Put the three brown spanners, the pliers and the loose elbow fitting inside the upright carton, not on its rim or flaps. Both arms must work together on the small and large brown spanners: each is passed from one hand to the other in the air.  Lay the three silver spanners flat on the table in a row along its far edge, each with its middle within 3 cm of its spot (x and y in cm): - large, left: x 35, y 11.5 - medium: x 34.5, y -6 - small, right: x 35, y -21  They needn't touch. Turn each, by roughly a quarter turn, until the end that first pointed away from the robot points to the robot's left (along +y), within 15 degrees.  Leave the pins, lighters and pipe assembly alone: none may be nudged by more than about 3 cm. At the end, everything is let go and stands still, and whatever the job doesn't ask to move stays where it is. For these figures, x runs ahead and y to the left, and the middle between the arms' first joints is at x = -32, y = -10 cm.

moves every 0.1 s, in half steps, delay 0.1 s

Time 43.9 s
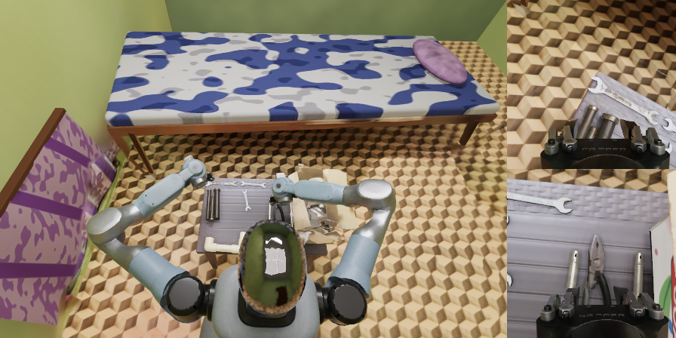C555 R538804411500597524600499508047e609689355 L446782427501593537588481543059e388701330

R506506510 L488498496
R503500504
hold
hold
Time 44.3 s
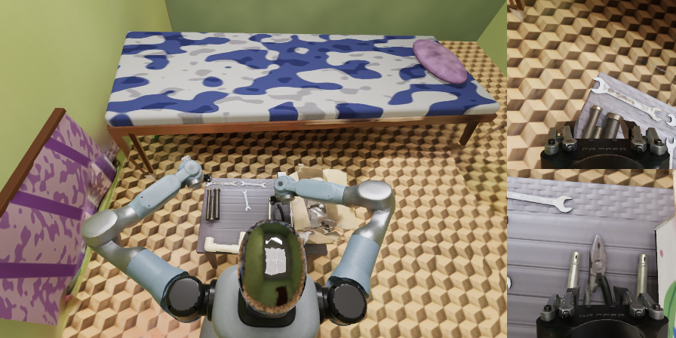C555 R538805412498597523600501507047e610692355 L444782426502593537590482540059e386700327

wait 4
R503518506
R504536514
R503548511
R502548508
R502536505e494530503
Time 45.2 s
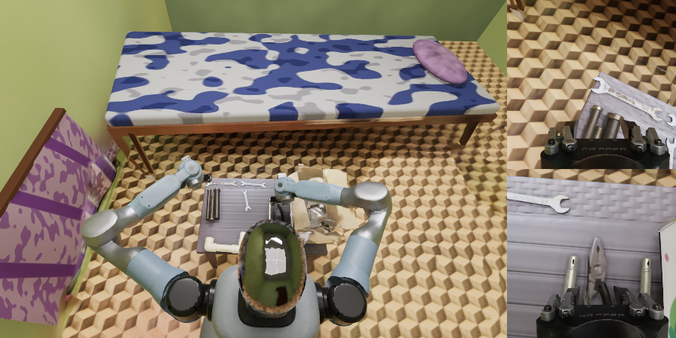C555 R538812414497597523600501507047e609695355 L443782426502593537590482540059e386700327

R503524504e497524501
R499510502497502501460
R500502500497500501460
R497502496500500500464
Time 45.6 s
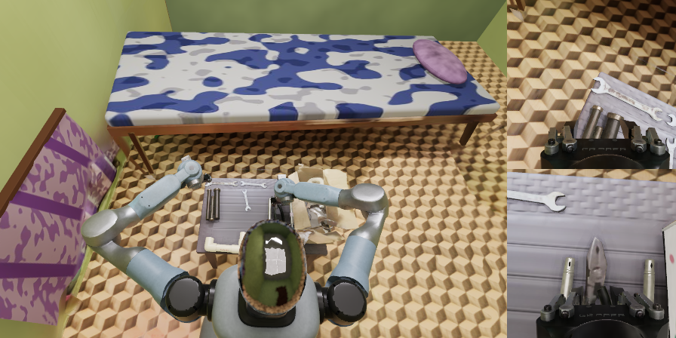C555 R539816415497597523600501507037e608699356 L443782426502593537590482540059e386700327

R497502496500500500465
R498502495498498499465
R496484495
R493466496
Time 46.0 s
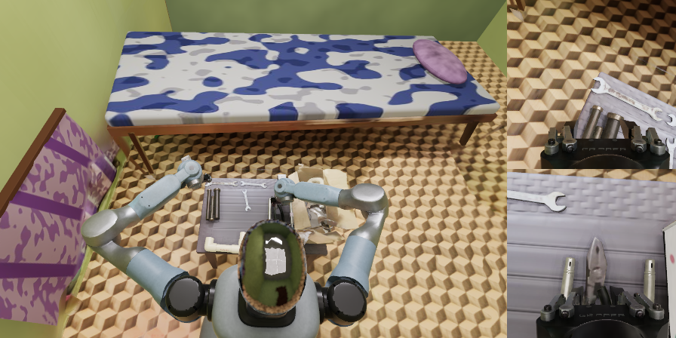C555 R539815415497597522600501507037e608698356 L443782426502593537590482540059e386700327

R488450501
R485444503
R490464502
R495484502
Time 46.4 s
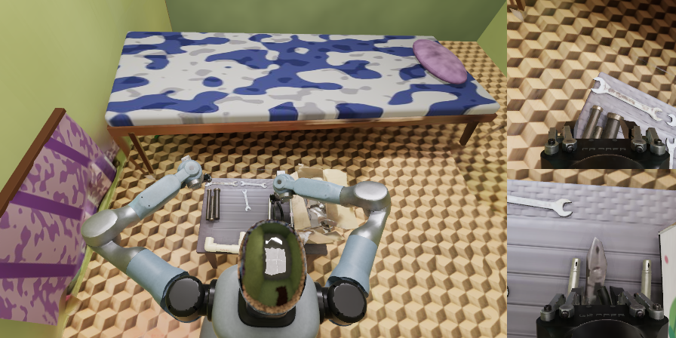C555 R537807415497598522600501507037e608695356 L443782426502593537590482540059e386700327

hold
Re504506497
R495476493504498502490
R487452486509498505490
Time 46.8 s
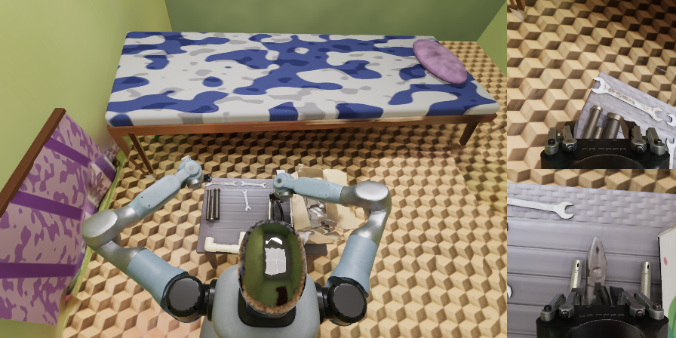C555 R537806415497597522600501507037e609693355 L443782426502593537590482540059e386700327

R477412476514494508490
R468384467518492509490
R471366464520494513490
R475362462518494517490
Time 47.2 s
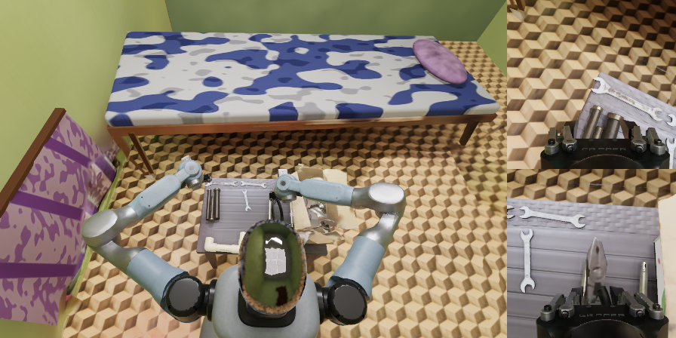C555 R534788410491594532599506510037e617687349 L443782426502593537590482540059e386700327

R491360466518496521490
R498358470519500524490e576484422
R531372480516504520490e579496408
R557384487515504515490
